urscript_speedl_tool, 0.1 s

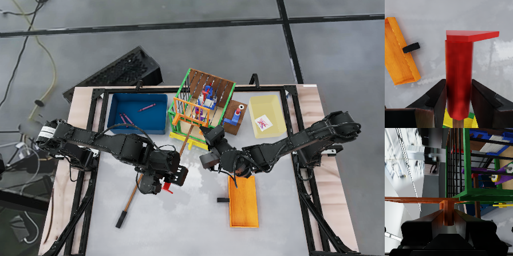R 28 758 323, -63 15 76, 16 98 -7, 17. L -86 837 180, 37 92 -13, -86 39 34, 21. Camera 1026, -1 92 40, 100 1 0

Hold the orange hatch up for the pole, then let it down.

speedl(in_tool([0.000, 0.000, 0.000, 0.00, 0.00, 0.00]), a=5) # right
rq_move(255) # right
speedl(in_tool([-0.015, 0.001, -0.005, 0.00, 0.00, 0.00]), a=5) # left
rq_move(255) # left
